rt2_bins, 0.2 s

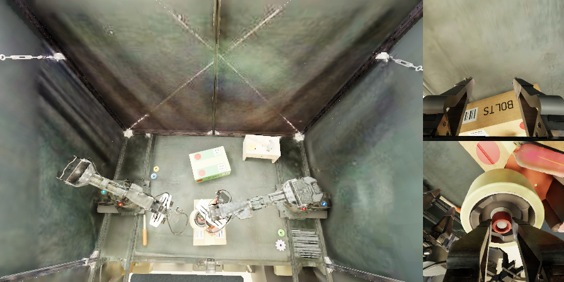R -119 47 206, -7 38 -92, -58 -76 -28, 23. L -89 230 114, -8 -20 -98, 94 -35 0, 53. Camera -175 8 1137, 44 0 -90, 2 -100 1

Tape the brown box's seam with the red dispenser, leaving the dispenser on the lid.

0 126 129 118 105 130 115 255 128 128 128 128 128 128 2
